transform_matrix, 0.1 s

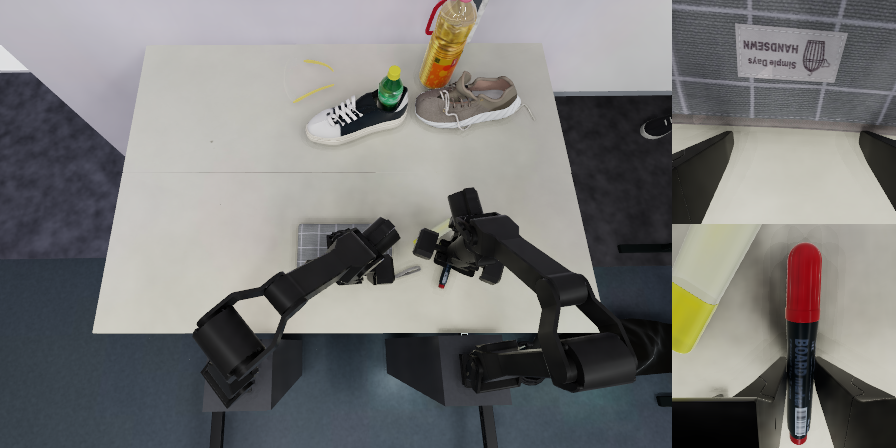R 231 -220 20, -1 0 -100, -39 -92 1, 14. L 202 13 18, 1 -2 -100, 5 -100 2, 86. Camera 63 54 866, 30 -2 -95, -2 -100 1
right matrix: 0.921 -0.388 -0.010 0.231 -0.388 -0.921 -0.004 -0.220 -0.007 0.007 -1.000 0.020; gripper: 0.014
left matrix: 0.998 0.053 0.013 0.202 0.053 -0.998 -0.018 0.013 0.012 0.019 -1.000 0.018; gripper: 0.086

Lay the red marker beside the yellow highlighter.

right matrix: 0.919 -0.395 -0.018 0.231 -0.395 -0.919 -0.004 -0.220 -0.015 0.011 -1.000 0.017; gripper: 0.000
left matrix: 0.999 0.052 0.014 0.203 0.053 -0.998 -0.019 0.013 0.013 0.020 -1.000 0.018
